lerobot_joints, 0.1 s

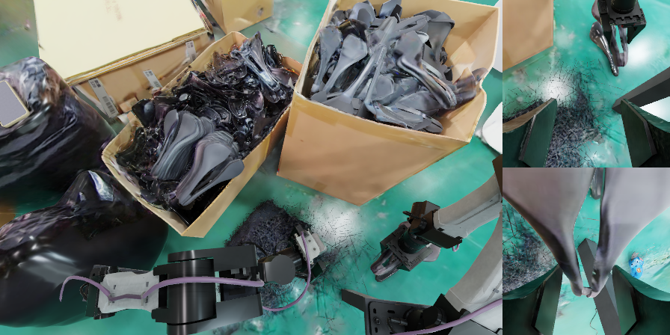R joints -23 152 42 15 15 29, 148 -422 203, -18 -21 -96, -75 -61 27, 54. L joints -77 144 48 78 -13 -19, 136 -140 369, 43 -85 -30, -83 -50 24, 70. Camera 96 10 1063, 37 9 -93, 10 -99 -5
{"right_j1.pos": -22.5, "right_j2.pos": 152.5, "right_j3.pos": 41.9, "right_j4.pos": 15.4, "right_j5.pos": 15.4, "right_j6.pos": 28.7, "right_grip.pos": 62, "left_j1.pos": -77.2, "left_j2.pos": 144.2, "left_j3.pos": 48.1, "left_j4.pos": 78.1, "left_j5.pos": -13.2, "left_j6.pos": -18.5, "left_grip.pos": 80}

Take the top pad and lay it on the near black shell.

{"right_j1.pos": -30.2, "right_j2.pos": 161.1, "right_j3.pos": 48.4, "right_j4.pos": 20.4, "right_j5.pos": 13.2, "right_j6.pos": 16.5, "right_grip.pos": 15, "left_j1.pos": -77.1, "left_j2.pos": 143.5, "left_j3.pos": 47.5, "left_j4.pos": 78.0, "left_j5.pos": -12.8, "left_j6.pos": -18.1, "left_grip.pos": 80}
